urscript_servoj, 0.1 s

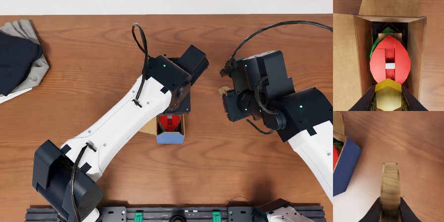R joints 21 75 71 -56 0 -1, 303 -138 224, 46 17 -87, 35 -94 1, 16. L joints -41 106 96 -72 -6 -40, 302 23 165, 17 0 -99, 2 -100 0, 23. Camera 61 32 795, 34 0 -94, 0 -100 0
servoj([0.3587, 1.3173, 1.2461, -0.9789, -0.0009, -0.0122]) # right
rq_move(213) # right
servoj([-0.7175, 1.8577, 1.6716, -1.2586, -0.1065, -0.7031]) # left
rq_move(193) # left

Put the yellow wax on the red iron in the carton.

rq_move(255) # right
servoj([-0.7216, 1.8674, 1.6569, -1.2543, -0.1134, -0.7136]) # left
rq_move(209) # left
